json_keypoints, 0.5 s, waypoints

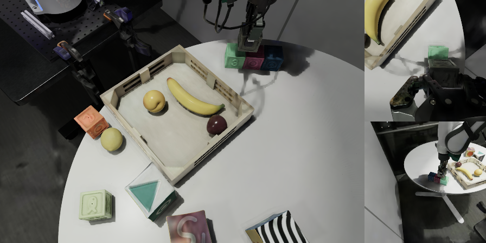R 566 232 107, 0 -1 -100, -60 80 -1, 54. Camera 764 -264 571, -30 34 -89, 75 66 0
{"arm": {"points": [565.9, 233.0, 227.4, 588.4, 202.0, 107.8, 543.7, 261.3, 107.0]}}

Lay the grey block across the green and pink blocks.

{"arm": {"points": [566.0, 233.7, 209.9, 576.6, 219.5, 90.0, 556.2, 246.6, 89.8]}}
